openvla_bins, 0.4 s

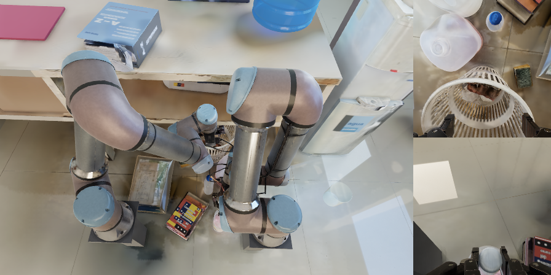R 75 349 1065, -18 92 35, -96 -24 13, 30. L 12 -10 1149, 4 25 97, -99 11 1, 87. Camera 1362, 2 -53 -85

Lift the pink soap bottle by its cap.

132 101 109 128 128 128 1 128 128 128 128 128 128 255
